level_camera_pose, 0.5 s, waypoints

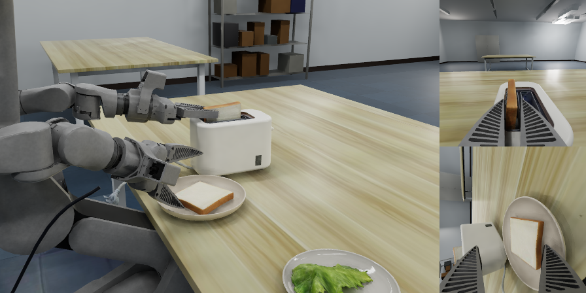R -71 400 875, 53 51 68, -32 86 -40, 119. L -24 315 1139, 92 19 35, 36 0 -93, 27. Camera 483, 0 34 94, 100 0 0
R482600469553551568468586460119 L494579535592519535536500407027

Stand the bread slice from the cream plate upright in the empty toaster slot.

R487602474553550568469586460119 L482574529594523524524505403031
